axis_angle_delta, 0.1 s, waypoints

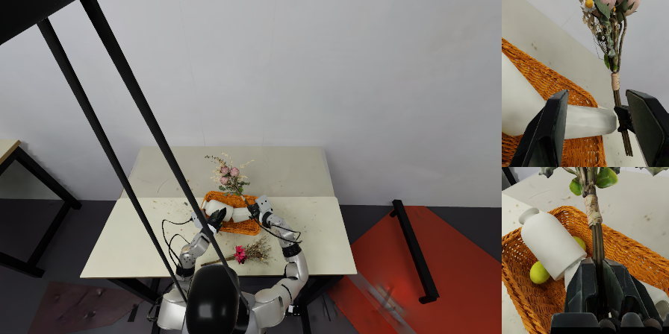R 389 -92 174, 68 62 -39, 63 -77 -14, 7. L 352 26 208, 91 -39 -14, -17 -66 73, 43. Camera -95 -66 1014, 64 -3 -76, -2 -100 2

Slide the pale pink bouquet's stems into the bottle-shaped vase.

right position: 0.5 2.9 0.5; rotation: -0.11 -0.91 0.40 10.9; gripper: 0.0
left position: 0.0 -0.4 0.1; rotation: -0.15 0.27 0.95 3.1; gripper: 4.4
